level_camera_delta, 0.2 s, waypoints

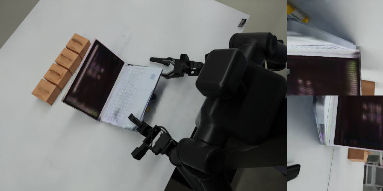R 104 1274 558, -91 37 18, 19 -1 98, 76. L -42 1193 253, -56 54 63, -55 -81 21, 63. Camera 1325, 0 95 30, 100 0 0

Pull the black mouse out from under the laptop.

R500502465499498499506 L500500500500500500499
